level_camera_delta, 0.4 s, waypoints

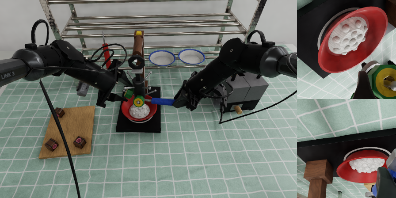R 88 420 389, -53 84 13, -25 0 -97, 20. L -74 405 418, 57 77 29, 31 -53 79, 43. Camera 528, 0 72 69, 100 1 0

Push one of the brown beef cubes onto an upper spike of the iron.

R500500500500500500480 L492492497500501501499
